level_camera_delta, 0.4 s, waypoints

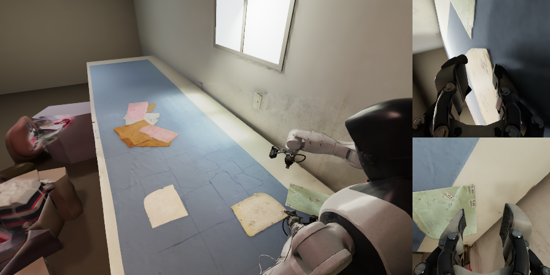R 529 909 1059, 11 96 24, 41 -26 87, 50. L 475 1055 784, 7 45 89, -4 89 -45, 32. Camera 1077, 0 55 83, 100 0 0

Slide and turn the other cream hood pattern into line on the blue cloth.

R500500500500500500499 L492500518499491499501
